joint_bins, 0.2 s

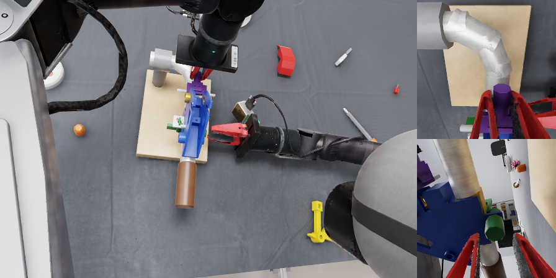R joints -4 149 -91 103 -31 -44, 367 12 90, 9 99 7, -22 9 -97, 26. L joints -38 168 -89 6 88 -71, 463 59 169, 1 -1 -100, -14 -99 0, 13. Camera 153 198 700, 31 -25 -92, -10 -97 24

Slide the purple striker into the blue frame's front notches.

128 128 128 128 128 128 73 129 126 133 128 128 125 0
